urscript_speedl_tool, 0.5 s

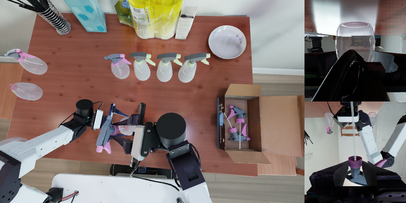R -134 426 -2, -97 21 14, -15 1 -99, 29. L -149 652 16, 96 23 -15, 16 -1 99, 75. Camera 713, -6 98 19, 100 6 0

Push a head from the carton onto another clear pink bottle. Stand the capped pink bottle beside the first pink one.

speedl(in_tool([0.090, -0.008, 0.046, 0.01, 0.08, 0.01]), a=5) # right
rq_move(255) # right
speedl(in_tool([0.000, 0.000, 0.000, 0.00, -0.01, 0.00]), a=5) # left
rq_move(152) # left
